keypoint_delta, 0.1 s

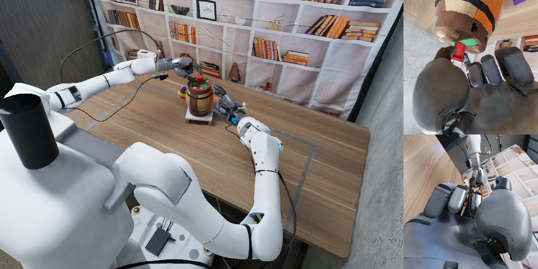R 52 636 822, -80 -30 52, -2 -85 -53, 48, tips -66 -135 233, -63 -195 232, -28 -136 138, -7 -141 132, 7 -152 120. L -12 729 1028, 63 70 -33, 46 1 89, 20, tips -62 152 219, -63 184 220, -32 148 125, -15 158 120, 5 162 111. Camera 965, 0 73 68, 100 0 0

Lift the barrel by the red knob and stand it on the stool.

R500500500500503503500496498t500499500i500501500m500500500 L500505499491501482509501518t500500500i500500500m500500500l500500500
